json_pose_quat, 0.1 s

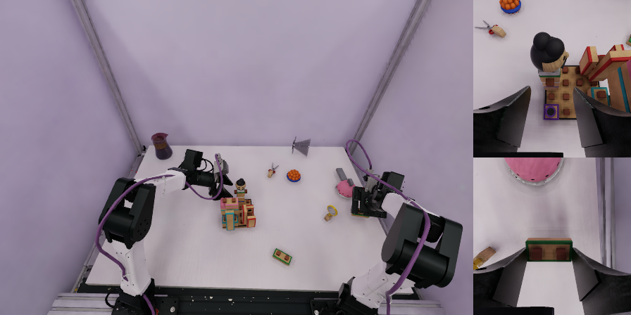R 332 -470 61, 56 -13 -82, -19 -98 3, 63. L 389 53 119, 6 -94 -33, -100 -6 -1, 60. Camera -126 16 825, 70 2 -71, 2 -100 -1
{"right": {"position": [0.332, -0.470, 0.061], "rotation": [0.043, 0.950, -0.087, 0.296], "gripper": 0.063}, "left": {"position": [0.389, 0.053, 0.119], "rotation": [0.394, 0.592, -0.560, 0.424], "gripper": 0.060}}

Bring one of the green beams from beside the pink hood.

{"right": {"position": [0.276, -0.416, 0.087], "rotation": [0.024, 0.948, -0.001, 0.319], "gripper": 0.021}, "left": {"position": [0.388, 0.053, 0.119], "rotation": [0.394, 0.593, -0.560, 0.424]}}
